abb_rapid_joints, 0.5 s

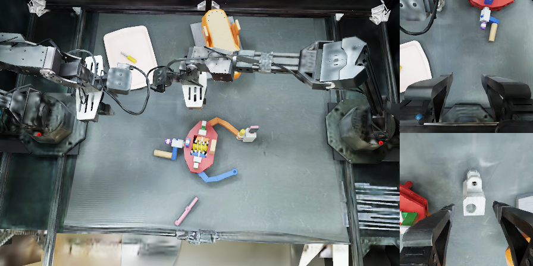R joints -10 35 -22 0 76 -10, 87 28 60, 0 -1 -100, 100 0 0, 50. L joints -2 -38 38 1 69 -2, 2 240 199, 0 -32 -95, -100 1 0, 40. Camera -284 22 937, 28 0 -96, 2 -100 1
T_ROB_R: MoveAbsJ [-10.5,35.0,-21.7,0.3,76.1,-9.7], vmax, fine, tool0;
T_ROB_R: g_MoveTo 49.5;
T_ROB_L: MoveAbsJ [-1.6,-38.1,38.2,1.1,69.1,-2.0], vmax, fine, tool0;
T_ROB_L: g_MoveTo 39.8;

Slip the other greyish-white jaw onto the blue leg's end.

T_ROB_R: MoveAbsJ [-10.5,35.7,-20.2,0.4,74.4,-9.6], vmax, fine, tool0;
T_ROB_R: g_MoveTo 50.1;
T_ROB_L: g_MoveTo 40.2;
